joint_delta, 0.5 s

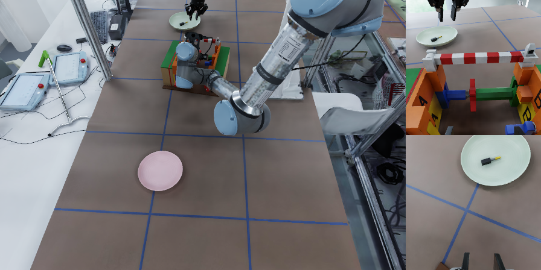R joints 43 -67 119 -111 98 125, 493 -327 211, 24 -24 -94, -92 -36 -15, 34. L joints -38 -133 -71 -163 -133 4, 460 -21 165, -11 -75 -65, -99 16 -3, 76. Camera 377 1112 1026, 3 -58 -82, -100 -4 0

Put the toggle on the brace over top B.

R543497458509548527499 L500500500500500500501
